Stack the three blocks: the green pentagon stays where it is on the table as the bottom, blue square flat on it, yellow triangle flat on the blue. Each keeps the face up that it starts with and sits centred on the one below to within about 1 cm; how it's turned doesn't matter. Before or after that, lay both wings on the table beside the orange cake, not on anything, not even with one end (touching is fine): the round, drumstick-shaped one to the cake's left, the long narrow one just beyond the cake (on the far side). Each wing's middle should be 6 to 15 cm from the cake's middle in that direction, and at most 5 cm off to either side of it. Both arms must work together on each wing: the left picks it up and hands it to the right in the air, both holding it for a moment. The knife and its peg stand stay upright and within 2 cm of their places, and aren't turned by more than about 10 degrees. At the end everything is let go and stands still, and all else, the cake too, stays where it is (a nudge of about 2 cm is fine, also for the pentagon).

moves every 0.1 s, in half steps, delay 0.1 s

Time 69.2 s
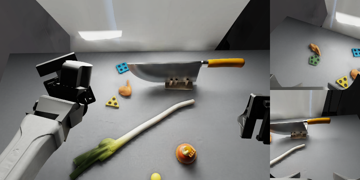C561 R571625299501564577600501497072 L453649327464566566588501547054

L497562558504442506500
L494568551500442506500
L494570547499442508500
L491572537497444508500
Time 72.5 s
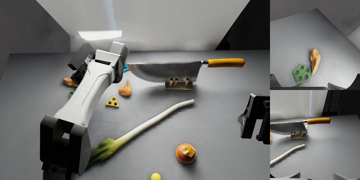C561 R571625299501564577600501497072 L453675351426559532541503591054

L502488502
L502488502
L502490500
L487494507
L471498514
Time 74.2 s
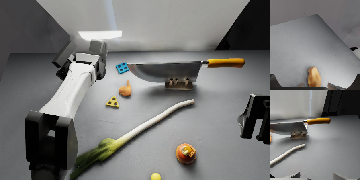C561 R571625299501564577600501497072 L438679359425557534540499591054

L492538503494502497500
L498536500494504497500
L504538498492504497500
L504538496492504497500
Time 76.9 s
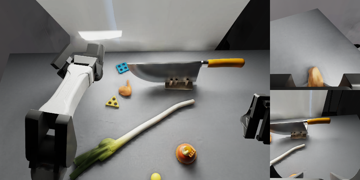C561 R571625299501564577600501497058 L436684359427560532541502591028

L500496502
R494506504498502500500 L500474502
R489510509496504500500 L502454502502502502490
R487514511494510500500 L514428501502512502490
R485518513490514501500 L526402502504524504490
R491518511490514501500 L524402504506524503490
R493520511486520501500 L543396507510534503490
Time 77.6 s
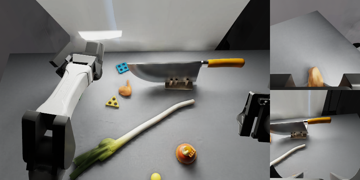C561 R569626301503565576600501495058 L436679357427559534545505589028

R495522506482524501500 L555404514512544503490
R490526505480526504500 L567420505508552505490
R490532501478528504500 L573424506510556505490
R492536497476528504500 L579422512512558503490
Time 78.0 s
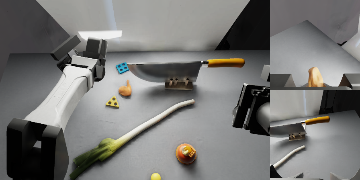C561 R567627304509568573599502486058 L443667355433556548561505579028

R492534497474530504500 L581422511514560503490
R492534497474530504500 L585422511516560501490
R492534497476530504500 L587426505516560501490
R489534493476528504500 L590432501516560501490
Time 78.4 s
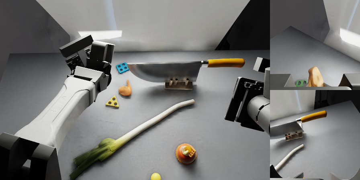C561 R565630306515574566596503474058 L454659353447554566580505560028

R489534493474528504500 L592438496514560503490
R489534493474528504500 L594442494514560503490
R489534493476528504500 L594446490514560501490
R489536491476528504500 L593450486516560501490
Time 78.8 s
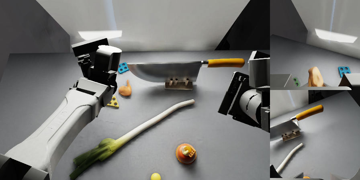C561 R563632308520579557593504463058 L466652350466551579593504537028

R487536491476528506500 L595452482516560501490
R487534493476528506500 L597456482516560499490
R487532491476528506500 L599458480516560499490
R485532491476528506500 L598462476518560499490
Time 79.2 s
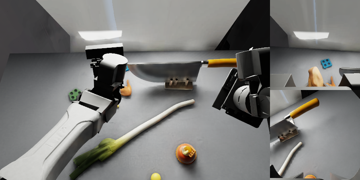C561 R561635309523584549587504451058 L479649346489547587599503511028

R485532489476528506500 L598464472518560497490
R485534489477528508500 L598468470518560497490
R485534489477526508500 L598468470518560495490
R485534489477526508500 L598470466518560495490
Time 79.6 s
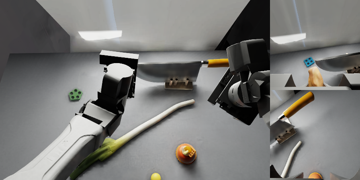C561 R559638311525588540580504441058 L491648341513544589599503485028

R481534490477526510500 L599474462518560495490
R481534490477526512500 L599476460518562495490
R481536488477526512500 L599480458517562493490
R481534488477526514500 L597482454517562493490
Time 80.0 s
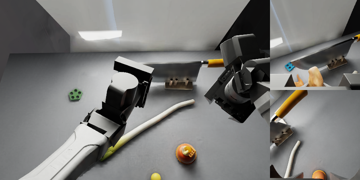C561 R557640312525592531573503431058 L504648335537540584591502459028

R481534488477528514500 L594486452517560491490
R479534490477528516500 L594490450517562491490
R477534488479526516500 L594494448515562491490
R479534488479524514500 L594504448515560491490
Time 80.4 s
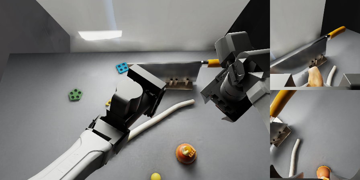C561 R554643313522595523564503423058 L517648329559535573577501436028

R481532488481522512500 L594518446511558491490
R487526489485518509500 L575530456508546495490
R485526487487514507500 L570544452504538498490
R485524487489510507500 L570546450504530498490
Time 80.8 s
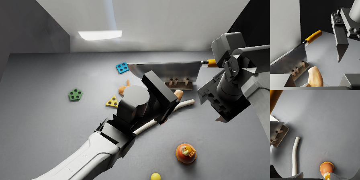C561 R552645313519597517557503418058 L528649322576528558560501420028

R483528487488508505500 L574544450504526498490
R485528489488506503500 L561538459504520498490
R489528487488504503500 L550534470504514498490
R491530487486504501500 L538532479504508498490
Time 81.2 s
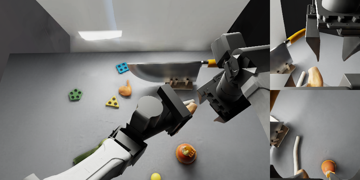C561 R551645313518597516554504416058 L539654314583527549551501414028

R491530487486502501500 L537532483504506498490
R491530487486502501500 L529534488
R491530487488502501500 L527532486
R491524487490500501500 L521528490
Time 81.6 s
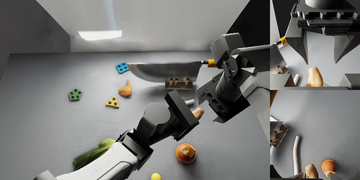C561 R551647312518597515553503416058 L544656312585526547548502412028

R493516489492500501500 L517526493
R494508495 L514528495
R498504498 L515530493
R500500498 L515530491
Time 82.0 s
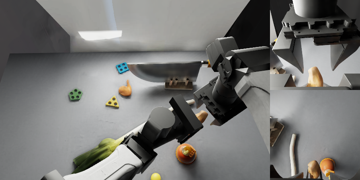C561 R550649311517598511553500415058 L546657310585525547547503412028

L511528493
L508524495
L504522500
L502522500
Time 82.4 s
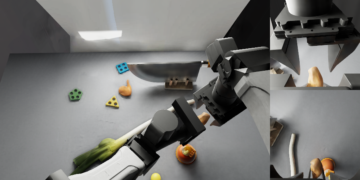C561 R550650311517598510553499415058 L548658310585525547547503412028

L502522500
L502522498
L502520498
R498496502 L502514498
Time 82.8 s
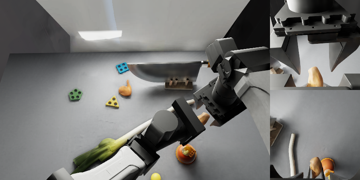C561 R550650311517598510553499415058 L548660310585525547548503412028

R500496502 L502504498
R500496502
L502496500
hold
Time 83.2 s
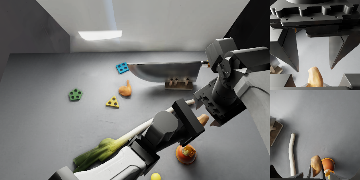C561 R550650310517598510553499415058 L548661310585526547548503412028

R500496502
hold
R504506504
R506514503
R510528505502502500500
R512532505
R511524509506502500500
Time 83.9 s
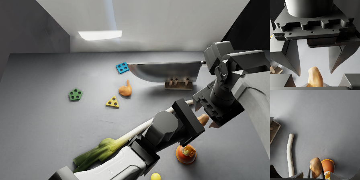C561 R550654310518598508553497415058 L548661309585526547548503412028

R509514513508502501500
R509506515510502501500
R511504513510502501500
R513504511508502501500
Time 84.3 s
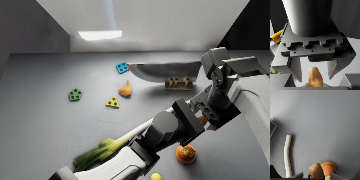C561 R550659310518598508553497415058 L548661309585526547548503412028

R515504509508502499500
R515506511506502500500
R513502509506502500500
R513496509506502500500
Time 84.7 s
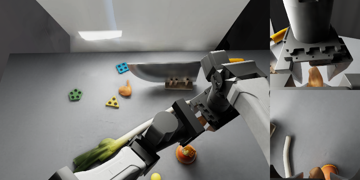C561 R550661311517598509553499415058 L548661309585526547548503412028

R512494505
R512494503
R512492503
R512492501
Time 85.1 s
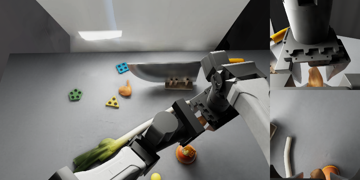C561 R550662312517598510553500415058 L548661309585526547548503412028

R508492501
R504496500
hold
hold
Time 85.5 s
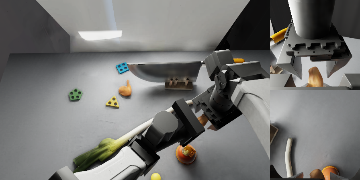C561 R551660312517598512552501414058 L548661309585526547548503412028

R500502500500498498460
R500502500500498500460
R500502500498498500460
R500502498498498500473
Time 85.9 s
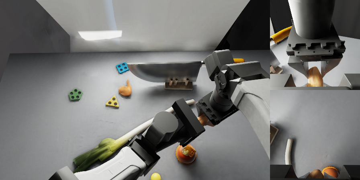C561 R551661312518598512552501414028 L548661310584526547548503412028

R500502498498498500473
R500502498498498500473
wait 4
L498500500500500500540
L498498500500500500540
L498500500500500500540
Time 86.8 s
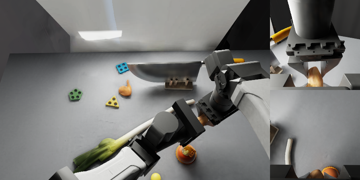C561 R552661312518598512553501415027 L548661310584526547548503412040

L500500500500500500519
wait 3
L480494496
L461488493500498500500
R501506508 L433486489498496502500
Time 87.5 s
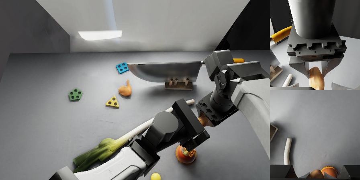C561 R552661311518598511553500415027 L548662309584526547548503412071

R505510512498502504490 L411482493
R505512514 L419480497500496500500
R505522518495502508490 L422488502498486504500
R501530518493500513490 L422500502495478508500
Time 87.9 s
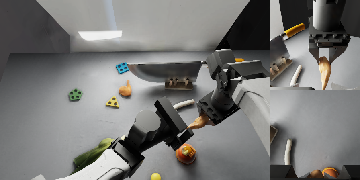C561 R553661313517598511552500415027 L535659311581527551553501415071

R497526514493498511490 L440506499495480508500
R495532512491496515490 L434512507491472511500
R491534517491494517490 L425516518489464513500
R490540519488494521490 L410522525485456513500
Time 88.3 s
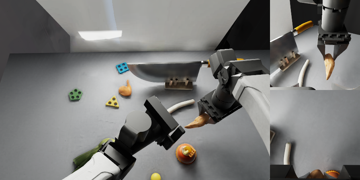C561 R553665315512599507551500414027 L528659311575531558561502420071

R491548517486494521490 L404524528483452513500
R489550511486494523490 L404526528483450513500
R487548507486494523490 L406530528481450512500
R487546507486494523490 L408528530481450512500
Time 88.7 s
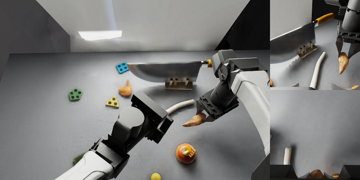C561 R553672318503600500551499414027 L515661317559539571576502435071

R487544509488494525490 L409524536481448510500
R488542505488494523490 L413518541483448507500
R490540501488496521490 L420514547484448505500
R490534501491496517490 L424524546482450505500
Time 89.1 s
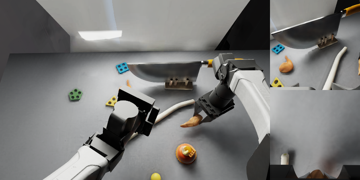C561 R552679319493600494551499414027 L503664322538548579590501456071

R490528501495496512490 L431540538480454506500
R492520499497496508490 L442546525480464506500
R492514501498496506490 L451546518482472505500
R494514502500496506490 L463540519486478503500
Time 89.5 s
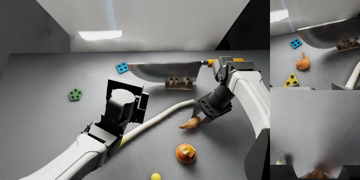C561 R552683319488599491552498414027 L494666329521554581597500475071

R496514502500496504490 L472532520490482501500
R498514502 L478526520494486500500
R498514502 L479524516494488500500
R498516502 L483522515494490500500
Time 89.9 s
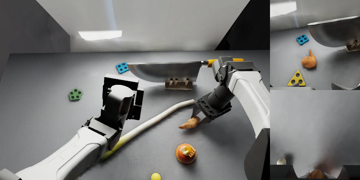C561 R551683319487599491552499415027 L490670331514557581598500482071

R498516502 L483520515496490500500
R498516502 L483522515496490500500
R498514500 L485522513496490502500
R500508500 L487518511496492502500
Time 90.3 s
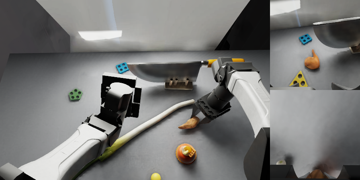C561 R551684319486599491553499415027 L489671333512558580599500486071

L491514507496494500500
L492512505
L492512503
R500502496 L494512502
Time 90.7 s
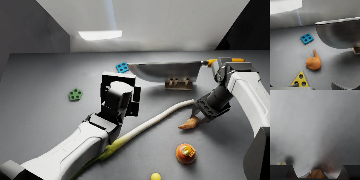C561 R551685320486599491553500415027 L488672334510559580599500487071

R500502496 L494512502
L494510502
L494508502
hold
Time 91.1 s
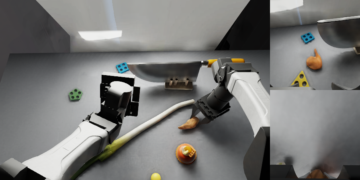C561 R551685319486599491553500415027 L488673334509560579599500488071

hold
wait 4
R500500500500500500516 L503500508
R500500500500500500516 L503502516
R500500500500500500516 L504508530
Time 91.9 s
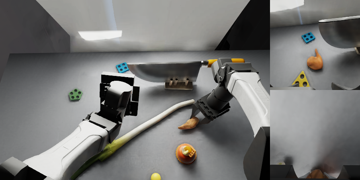C561 R551685319486598490553500415034 L488673335509560580599500489071

L503514538
R500478502 L502520546
R500458502 L504524546
R498432502504500496500 L505526542
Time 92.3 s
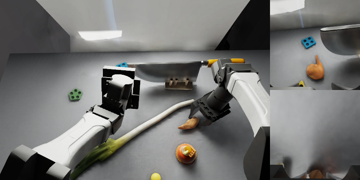C561 R551685319486598490553499415043 L488675342508559580600500491071

R498414506505500494500 L507526532
R498412504507498491500 L508524523498506502500
R500424500507500491500 L507518513500508502500
R504432496509500489500 L507516511500508502500
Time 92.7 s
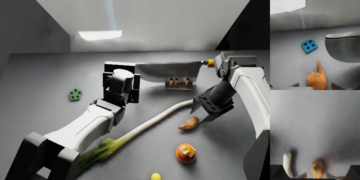C561 R551678320487599491553500415043 L488679348506560580600500492071

R504434496511500487500 L507514511500506500500
R506432502515500485500 L507512515502506500500
R504434504515500485500 L507510515502506500500
R504438504515500487500 L509506511502506500500
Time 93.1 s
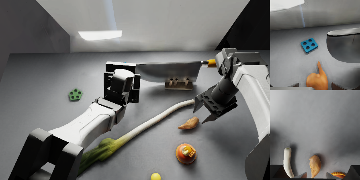C561 R552673319491599492554498416043 L488682349506561579600501492071

R504442506515502487500 L509504513504506500500
R504442506515502489500 L509504513504506498500
R505442508515502489500 L509504513504506498500
R502446506513500491500 L509504511504506498500
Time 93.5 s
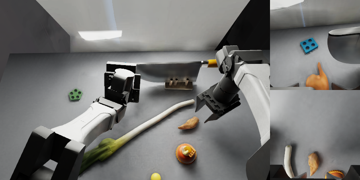C561 R554670319496600494554497416043 L488683350506561579600501492071

R500452506511500493500 L509500509504506498500
R498456506512500495500 L509498507504508498500
R497458506512500495500 L509494507504508498500
R497458506512500497500 L509496507504506500500
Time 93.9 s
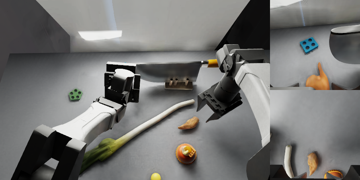C561 R554669318498600494554496416043 L488684351506561579600501492071

R495458506512500497500 L509496507504506500500
R495462506512502497500 L508496505504506500500
R497472506508502497500 L508498503
R500490502 L504498502
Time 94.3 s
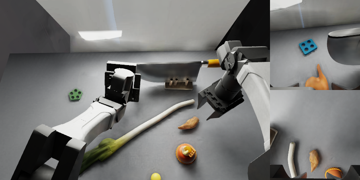C561 R554664319499600499554499416043 L489683352508560580599501490071

R502504502
R502512498
R502512498 L500504498
R502512498 L500504498
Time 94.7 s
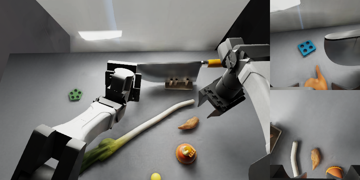C561 R554662320500600501553501415043 L489683352509559580599501489071

R502512498 L500504498
R502512498
R502512498
R502512498
R500512498
R500510498 L500500498500498500460
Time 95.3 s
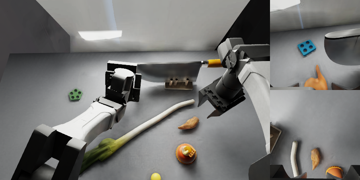C561 R554662320500600501553501415043 L489683352509559580599501489071

R500510498 L500500498500500500460
R500510498 L500500498498500500460
R500508500 L500500498498500500460
R500504500 L500500498498500500460
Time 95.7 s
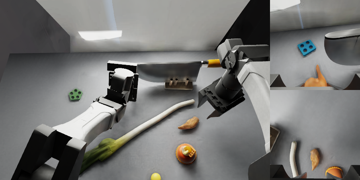C561 R554663319500600499553499415043 L489683352509559580599501489046

L500500498500500500460
R486494495502496502500 L500482498
R471488488502490502500 L500462498
R456482480502482502500 L502440480500508500490
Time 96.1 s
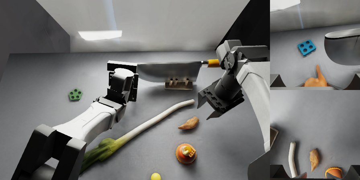C561 R553665319500600498553498415043 L489683352509559580599501489046

R444470477504474502500 L507418461502516500490
R448466480506474502500 L509412457504518500490
R452458478508472501500 L509414441508522499490
R456454474508470501500 L510430427506526500490
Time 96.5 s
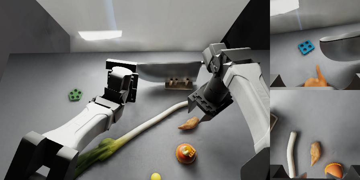C561 R546666316501600496561496421043 L489676348512560579599501484046

R455452470508470503500 L511452413504528500490
R451448468508466503500 L519458410504530500490
R449448466508466503500 L523456412508532499490
R451450468508466503500 L525454418512532497490
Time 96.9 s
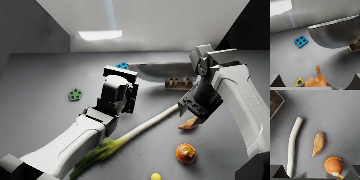C561 R539664312501600496572496430043 L489672335521561576596501473046

R451450466506466503500 L527454417514532497490
R451452464506466503500 L529456417514532495490
R455452464506468503500 L530460421514530495490
R457452467508470503500 L533464419512530495490
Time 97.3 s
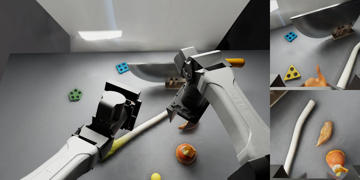C561 R531663307502600495582496443043 L492669321532560573591501459046

R461452469508472503500 L535468419512530495490
R468454473508474505500 L536472421512530495490
R472460472506478505500 L542476422512530495490
R476462474506484505500 L546480426512528495490
